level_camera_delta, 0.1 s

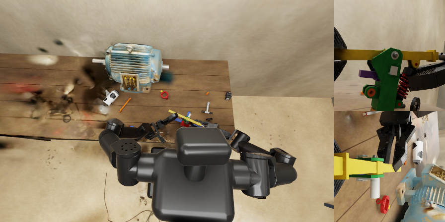R 197 1072 224, -81 39 43, 47 -1 88, 24. L 71 1050 280, 84 -11 53, 17 98 -6, 16. Camera 1179, 0 96 29, 100 0 0

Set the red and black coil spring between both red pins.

R499500501499500498476 L500500500500500500484
